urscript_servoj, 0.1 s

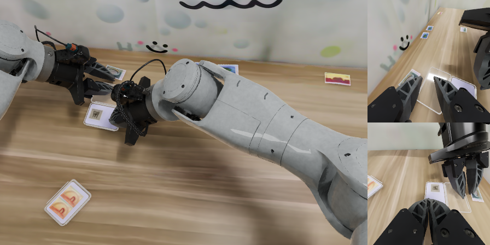R joints -27 -75 2 -69 46 24 30, 452 159 41, 7 70 -71, 99 -10 1, 0. L joints 41 -57 -47 -44 -8 4 -70, 549 187 27, 20 -68 -70, -96 -29 0, 24. Camera 102 -21 801, 42 4 -91, 8 -100 0
servoj([-0.4697, -1.3175, 0.0276, -1.1982, 0.8001, 0.4139, 0.5181]) # right
rq_move(255) # right
servoj([0.7157, -0.9970, -0.8273, -0.7730, -0.1461, 0.0613, -1.2236]) # left
rq_move(176) # left

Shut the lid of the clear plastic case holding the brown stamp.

servoj([-0.4979, -1.3197, 0.0312, -1.1914, 0.8021, 0.4139, 0.4778]) # right
servoj([0.6983, -1.0189, -0.8167, -0.7177, -0.1366, 0.0371, -1.2258]) # left
